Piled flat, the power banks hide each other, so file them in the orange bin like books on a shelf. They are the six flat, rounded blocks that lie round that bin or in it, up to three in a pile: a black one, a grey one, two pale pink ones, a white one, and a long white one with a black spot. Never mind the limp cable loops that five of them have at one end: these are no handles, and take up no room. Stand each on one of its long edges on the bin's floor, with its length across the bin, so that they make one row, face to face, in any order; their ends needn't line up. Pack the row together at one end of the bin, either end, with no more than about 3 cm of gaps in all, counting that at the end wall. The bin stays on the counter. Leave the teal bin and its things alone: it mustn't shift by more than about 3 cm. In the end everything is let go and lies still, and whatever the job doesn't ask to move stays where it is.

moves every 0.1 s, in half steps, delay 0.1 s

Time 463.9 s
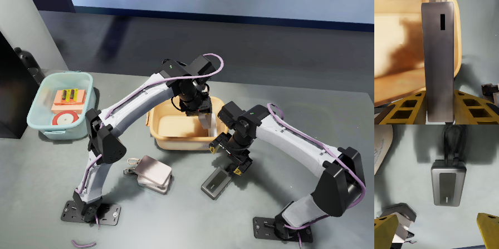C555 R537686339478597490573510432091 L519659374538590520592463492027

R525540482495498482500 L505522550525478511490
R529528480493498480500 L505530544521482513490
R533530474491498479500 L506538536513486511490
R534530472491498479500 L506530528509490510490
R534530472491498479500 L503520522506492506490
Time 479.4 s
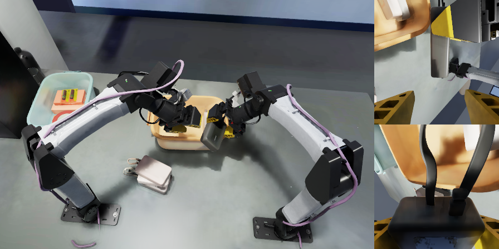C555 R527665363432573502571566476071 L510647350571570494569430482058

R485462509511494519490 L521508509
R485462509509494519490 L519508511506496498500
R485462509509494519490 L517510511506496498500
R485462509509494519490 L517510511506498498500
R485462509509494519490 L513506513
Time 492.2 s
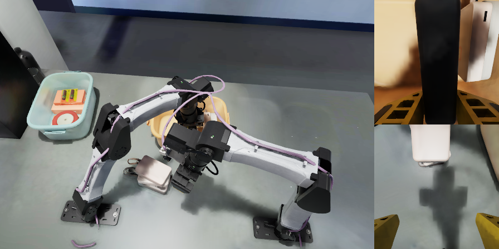C555 R504670321480598508544501590089 L511690379517598514598483501032

R493498480503506510505 L523552513508500492490
R495500480503506510500 L533530512508500492490
R493502478502506508500 L539518510506500494490
R493498486500506508500 L542512505504500496490
R494490496501506510500 L542516503
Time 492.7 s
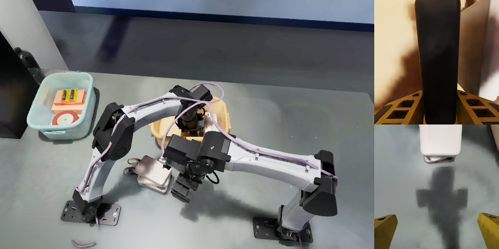C555 R504673316480598509544501590093 L513697381520596517598480500032

R494488504503506510500 L536522502
R496488504502506508500 L526532498
R498488504500504508500 L512542495494496504490
R498488502500504508500 L510546497496496504490
R498488502500504508500 L506552498496496504490
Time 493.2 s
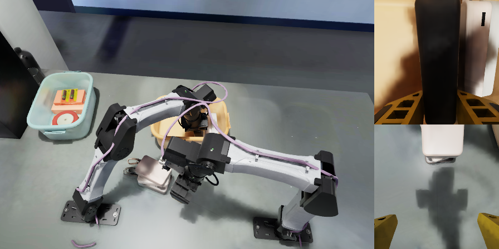C555 R504673316479597509545501590093 L517696381522596519597477499032

R498488502500504508500 L504558496494498504490
R498486502500504508500 L500550494494498504514
R498488502500504508500 L502538494494498504508
R498488502500504506500 L504526494494498502507
R498492502500504504500 L497522488492498506500
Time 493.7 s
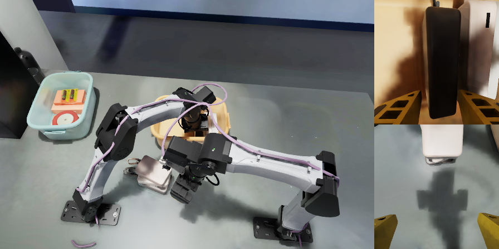C555 R504672316478597509545501589093 L518698382523595521597476499041

R498494502 L493516484490498507500
R498492502 L491508485490498507500
R498492504 L491498483490498507500
R498492504 L489490483490498507500
R496490504500502506500 L487474481490500507500
R496490504 L481464477490500507500
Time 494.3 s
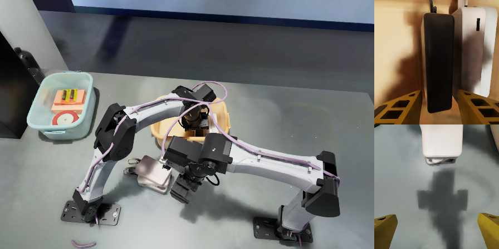C555 R504672316478597509545502589093 L518695382524595521597475499040

R487482511 L462456474486506505505
R477476517 L444454473482514501505
R467470524 L434454472480520499500
R454472535500502500500 L428462470476526497507
R450480543 L427476460474530498507
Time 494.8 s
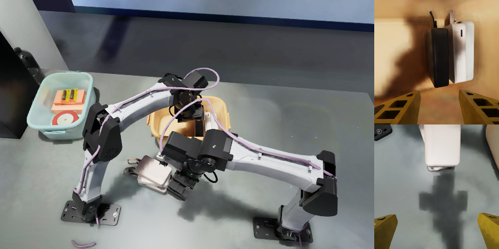C555 R500668318474596511546502589093 L511679383530593522595470495045

R449484545498500492500 L427488454470534498500
R470492532498500492500 L447508455472530500500
R481512523498498492500 L451504455472530498508
R487530517498498492500 L453502455474530496508
R479538519498500494500 L451496457474530494500
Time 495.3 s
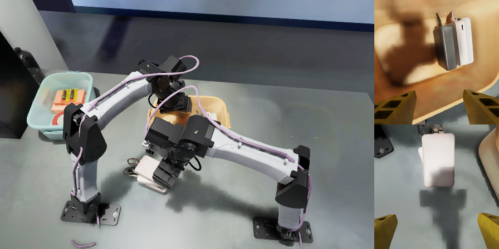C555 R491665324475596511546501589093 L498669382538592514592465483056

R473536522 L454496461474528494500
R475522520 L472506460476522495500
R473520518 L492518462476518499500
R473520518 L504520468480512499500
R473524518 L508520471480508501500
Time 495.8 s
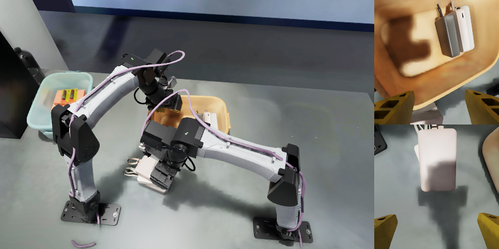C555 R489670326478597510546501589093 L490665380542591506588461474058

R477530515 L509520475482506501500
R481532515 L507520478482504501500
R485534513 L509520479482504499500
R485536513 L509520479482504499500
R485536513 L509520479484504501500
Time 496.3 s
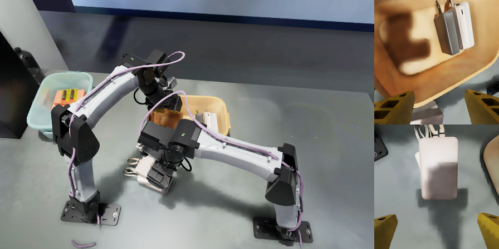C555 R486673327476597511546501589093 L490665379542591505588460474058

R487532513 L507520480484504501500
R491526511 L507520482484504501500
R495522510 L507520482484504501500
R495520510 L507520482484504501500
R495518510 L507520482484502501500
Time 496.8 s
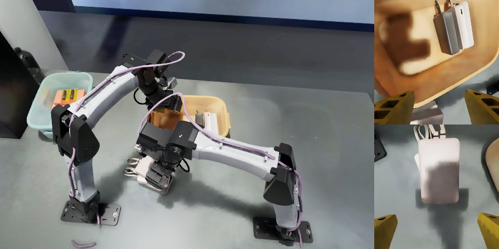C555 R485675327476596511546501589093 L490665379542591505588460473058

R496518508 L507520482482502501500
R496518508 L507520482482502501500
R496518508 L507520482484502501500
R496518508 L507520482484502501500
R496518508 L509520481484502501500
R496518508 L509520481484502501500
R498514506 L507520482484502501500
R498506502 L507520482484502501500
L507520482484502501500
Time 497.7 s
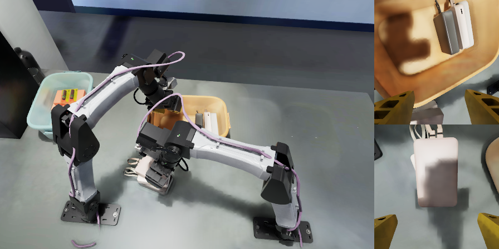C555 R484677329477597511546501589093 L490665379542591504588460473058

L509520481484502501500
L509520481484502501500
L507520484484502501500
L507520484484502501500
L507520484486502501500
L507520486486502501500
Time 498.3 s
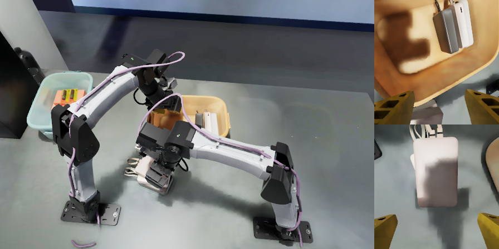C555 R484677329478597511546501589093 L490665379543590503588460473058

L507520486486502501500
L507520486486502501500
L507520486486502501500
L507520488486502501500
L505520488488502503500
L506520494490500503500
L504518496492500502500
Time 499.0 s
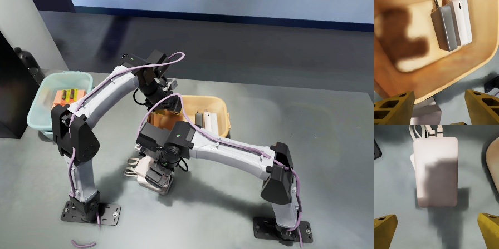C555 R484677329478597511546501589093 L490665377543590501587458474058

L504518498492500502500
R496514500 L504520498492500502500
R492530502 L504518498492500502500
R486554505 L504518498492500502500
R488570505 L504520498492500502500
R488568505 L504520498492500502500
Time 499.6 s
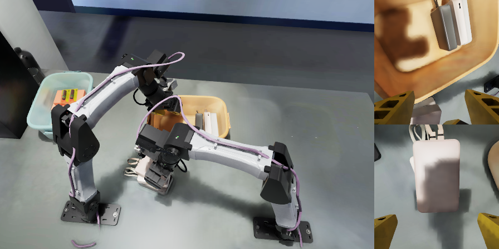C555 R483681329477597511546501589093 L490665377543590501587458474058

R488558505 L504520498492500504500
R488544505 L504520498492500504500
R490538505 L504520498492500504500
R494534504 L504518500492500502500
R496532502 L504518500492500502500
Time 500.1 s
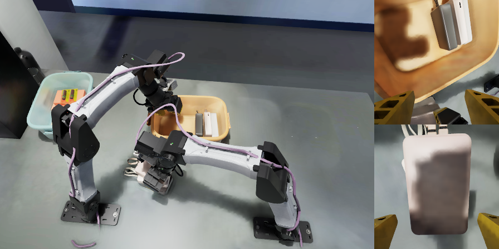C555 R480690330477597511546501589093 L490665377543590500587458474058

R498530502 L504514500494500502500
R500530502 L504508498
R502532500 L504506498
R504532500 L502506500
R506526500 L502506500
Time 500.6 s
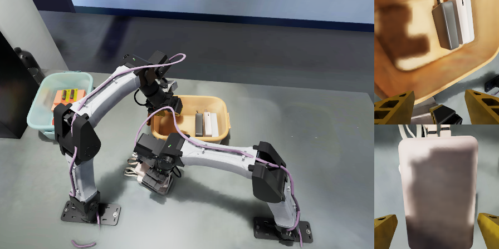C555 R479693330476596512546501589093 L490666377542591499587459475058

R508520500 L502506500
R508514500500500496460 L504506500
R508512500500500496460 L504506500
R510514497498500496460 L504506500
R510514497500500496460 L502506500
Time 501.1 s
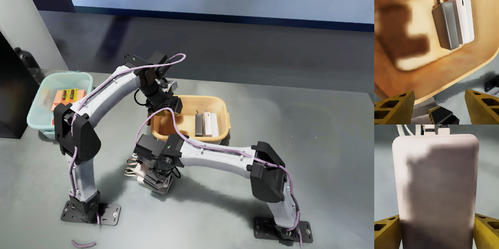C555 R479695331476596512546501589073 L490666377542591499587459475058

R510512497500500496460 L502506500
R510512497498500496460 L502506500
R510514499 L502506500
R510512497 L502506500
R510512497 L502506500
R510512497
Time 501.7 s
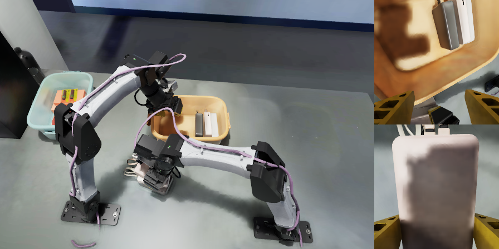C555 R479695331476596512546501589073 L491667377542591498588459475058

R510512497
R510512497
R508512498
R508512498
R508512498
R508512498
R508512498
R504482500498500498490
R500452502498500502490
R500446504
R502420506502494506490
R508404506504490506490
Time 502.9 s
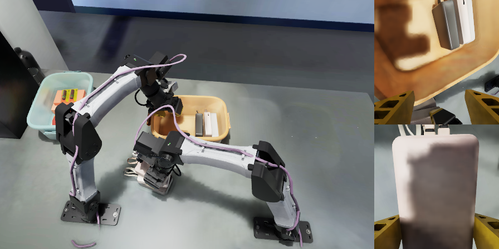C555 R479692331477597510546502589073 L491667377542591498588459475058

R512402505506488506490
R529406508513478509490
R547416511519466513490
R563422514525458517490
R559420520531452522490
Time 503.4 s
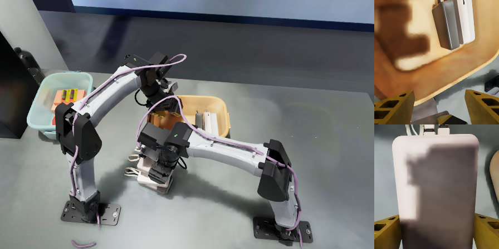C555 R485684332476597509535499594073 L491667377542591498588459475058

R545422523536450526490
R536426526536448526490
R533430524537448524490
R533432524539448524490
R537432524539448524490
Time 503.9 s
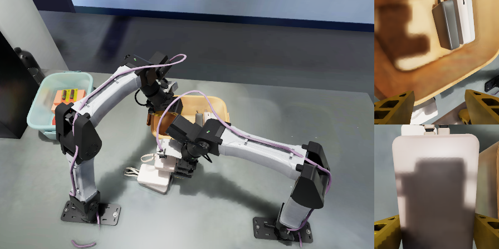C555 R499678336468593515509487599073 L491667377542591498588459475058

R537430522541448524490
R537428524543448523490
R537430522545448521490
R537430520545448521490 L507490486498506496500
R537432520545450519490 L514478469497512490500
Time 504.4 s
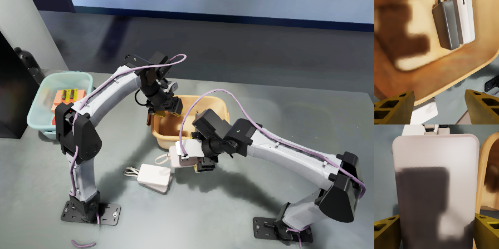C555 R511674340457588521482469593073 L491667377542591498587458475058

R535434518545452519490 L523462449497520484500
R533436516545454517490 L530450430497526478500
R521442511539460516490 L524446432499526478500
R521444509539462516490 L524436426501526476500
R523444511539462516490 L521436423500528474500
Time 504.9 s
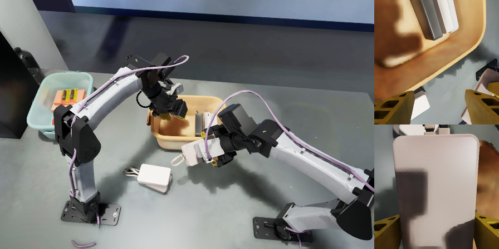C555 R522669344448581526463451579073 L496662369550586490581450468058

R523446509535468514490 L520448431499526478500
R523442509539466514490 L522446427498528474500
R525442509541464514490 L521446423498528474500
R522448505537468512490 L518450431501524476500
R508452502529476512490 L522452427500524474500
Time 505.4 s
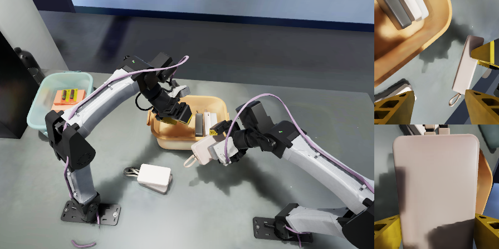C555 R530666347442576530452439563073 L501653357559579481568439459058

R492458494521482511490 L522458431500522474500
R488464495515488511490 L522462437500522474500
R490464497513492511490 L519468453503518478500
R490464497511494511490 L520482467505512482500
R492464496511496511490 L521498477505508486500
